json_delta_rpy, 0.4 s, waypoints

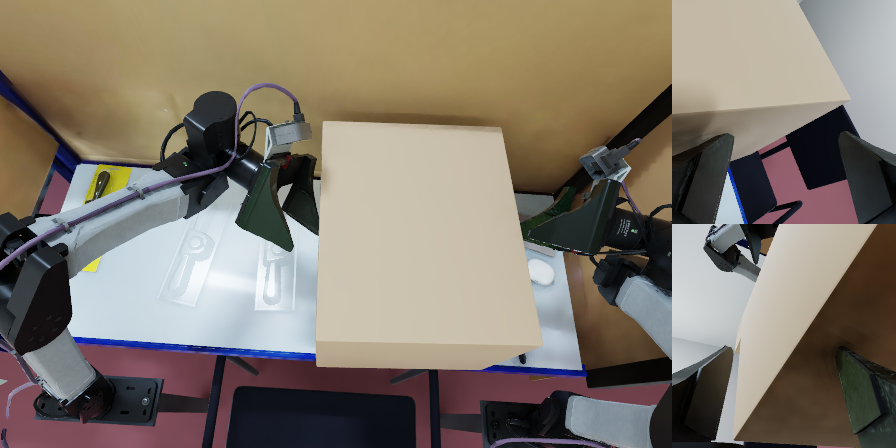R 262 -286 292, 22 97 0, 41 -10 -91, 87. L 244 43 273, -54 -84 0, -59 38 71, 87. Camera 1 -5 860, 40 0 -91, 6 -100 3

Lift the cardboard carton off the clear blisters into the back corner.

{"right": {"position": {"x": 30.8, "y": 28.2, "z": -33.2}, "rotation": {"roll": 3.3, "pitch": 4.4, "yaw": 3.8}}, "left": {"position": {"x": 27.0, "y": -35.4, "z": 11.1}, "rotation": {"roll": -8.0, "pitch": -11.0, "yaw": 3.3}}}
